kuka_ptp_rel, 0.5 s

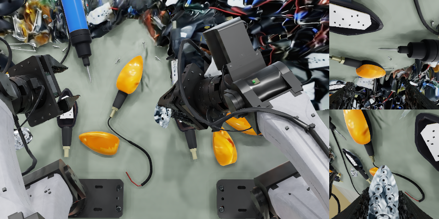R joints 26 64 34 -40 -35 62, 155 0 99, 0 64 -76, -50 -66 -56, 32. L joints 27 61 35 -55 32 -86, 195 181 94, 36 -42 -83, 91 37 20, 52. Camera -10 2 882, 20 1 -98, 0 -100 -1

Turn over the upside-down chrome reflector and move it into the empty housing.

R: PTP_REL {A1 15.40, A2 3.62, A3 6.53, A4 -7.08, A5 27.72, A6 -21.34}
R: GRIP(21.1)
L: PTP_REL {A1 12.29, A2 2.47, A3 1.96, A4 -2.98, A5 -20.03, A6 -1.41}
L: GRIP(52.5)
